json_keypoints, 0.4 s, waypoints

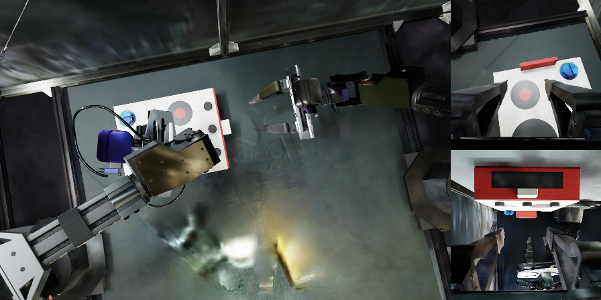R 239 -37 118, -1 93 -36, -100 -1 -1, 50. L 197 218 165, 12 66 -75, 98 -19 -1, 45. Camera 131 54 767, 7 -2 -100, -19 -98 0
{"right": {"points": [240.3, -149.1, 160.7, 274.0, -36.5, 118.2, 204.1, -37.4, 117.8]}, "left": {"points": [183.4, 139.2, 254.6, 229.3, 211.9, 164.8, 165.6, 223.9, 165.4]}}

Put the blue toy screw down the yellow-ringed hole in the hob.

{"right": {"points": [240.3, -149.1, 160.7, 274.0, -36.5, 118.2, 204.0, -37.5, 117.7]}, "left": {"points": [159.7, 147.4, 265.0, 204.5, 213.0, 169.3, 139.5, 224.8, 169.7]}}
